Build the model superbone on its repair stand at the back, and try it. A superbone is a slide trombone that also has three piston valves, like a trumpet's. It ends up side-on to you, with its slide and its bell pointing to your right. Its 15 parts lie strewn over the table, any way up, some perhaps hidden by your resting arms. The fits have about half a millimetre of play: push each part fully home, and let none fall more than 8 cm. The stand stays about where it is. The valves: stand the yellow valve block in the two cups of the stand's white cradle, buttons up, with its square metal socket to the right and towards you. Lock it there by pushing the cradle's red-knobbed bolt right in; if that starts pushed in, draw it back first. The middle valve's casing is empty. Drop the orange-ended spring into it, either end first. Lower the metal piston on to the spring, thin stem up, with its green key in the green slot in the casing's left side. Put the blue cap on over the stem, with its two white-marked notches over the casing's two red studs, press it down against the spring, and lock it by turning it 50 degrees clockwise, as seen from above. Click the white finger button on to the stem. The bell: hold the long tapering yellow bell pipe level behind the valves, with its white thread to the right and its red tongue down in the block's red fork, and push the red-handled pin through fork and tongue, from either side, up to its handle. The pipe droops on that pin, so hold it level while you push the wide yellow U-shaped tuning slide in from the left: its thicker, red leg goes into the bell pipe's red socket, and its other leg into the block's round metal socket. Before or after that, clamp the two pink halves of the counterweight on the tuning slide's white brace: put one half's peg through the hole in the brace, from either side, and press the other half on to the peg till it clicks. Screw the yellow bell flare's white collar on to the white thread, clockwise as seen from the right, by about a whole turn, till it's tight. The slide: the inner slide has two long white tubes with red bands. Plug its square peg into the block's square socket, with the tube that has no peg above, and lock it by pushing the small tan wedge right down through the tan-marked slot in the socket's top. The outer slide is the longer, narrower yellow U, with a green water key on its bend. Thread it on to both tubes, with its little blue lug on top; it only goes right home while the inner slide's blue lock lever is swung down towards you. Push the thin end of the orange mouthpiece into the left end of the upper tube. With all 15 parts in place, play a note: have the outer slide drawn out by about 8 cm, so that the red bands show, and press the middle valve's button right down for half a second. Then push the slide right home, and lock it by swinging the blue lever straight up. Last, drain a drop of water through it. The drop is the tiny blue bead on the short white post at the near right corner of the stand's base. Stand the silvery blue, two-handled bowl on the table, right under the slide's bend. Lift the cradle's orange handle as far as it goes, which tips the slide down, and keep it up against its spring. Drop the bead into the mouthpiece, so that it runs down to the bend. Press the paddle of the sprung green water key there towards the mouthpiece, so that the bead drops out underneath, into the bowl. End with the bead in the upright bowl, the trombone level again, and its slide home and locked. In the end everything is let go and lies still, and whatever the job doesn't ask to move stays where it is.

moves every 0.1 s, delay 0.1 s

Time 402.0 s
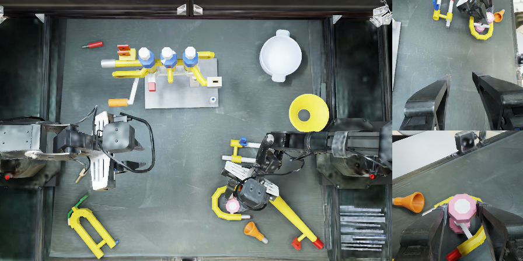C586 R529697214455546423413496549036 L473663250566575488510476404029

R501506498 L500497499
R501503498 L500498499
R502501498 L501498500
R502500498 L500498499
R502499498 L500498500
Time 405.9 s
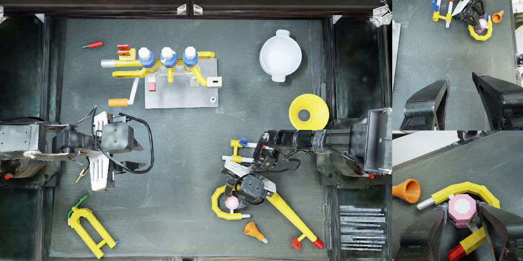C586 R530706215455543422413496548036 L473662250566574488510476404029

R500508500
R500500500500500500490
R500500500
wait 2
R501501500500500500514
R500501500500500500514
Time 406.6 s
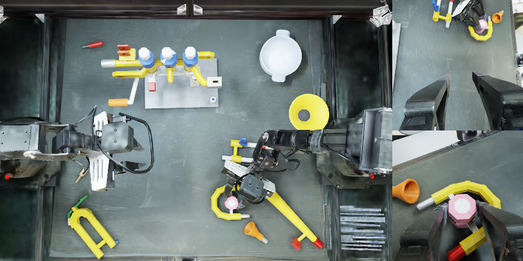C586 R530706214454542421413495548036 L473662250566574488510476404029

R500501500501500500512
hold
hold
hold
hold
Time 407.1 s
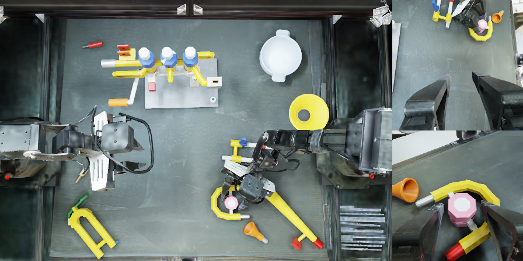C586 R530707215454542422413495549048 L473662250566574488510476404029

R504494508
R509490516
R507486521500501501500
R504486523501502502500
R493487520503504505500
R482488519506506507500
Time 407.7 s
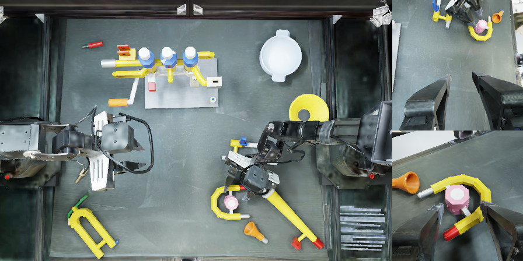C586 R531702222452543424414492550048 L473662250566574488510476404029

R473487521508509510500
R466485524509511512500
R471486519507508510500
R470483521508509509500
R467481524509510510500
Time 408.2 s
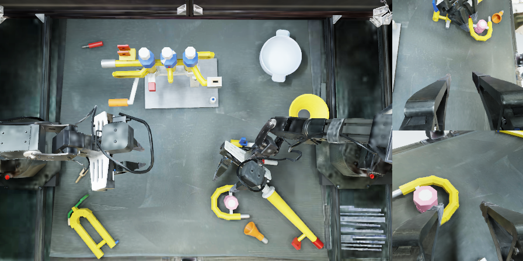C586 R521699230438544435422476558048 L473662250566574488510476404029

R469481522508509510500
R471478523507510510500
R470475524508511510500
R471476523508510509500
R472474524508510509500
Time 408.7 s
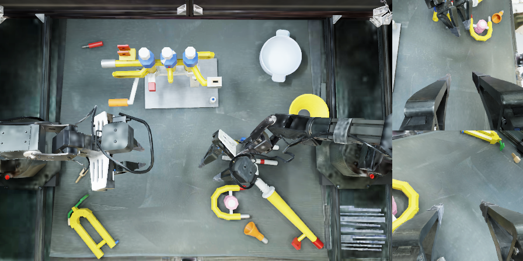C586 R510692239424542451436460565048 L473662250566574488510476404029

R472471524508511510500
R475470522507510509500
R476467523506511509500
R476465524506511509500
R477465523506511509500
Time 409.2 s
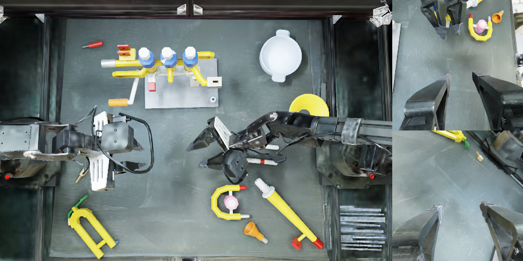C586 R503684249414539467450448569048 L473662250566574488510476404029

R479463523506511508500
R481461523506512508500
R482459523506512508500
R485458523504512507500
R487456524503513507500
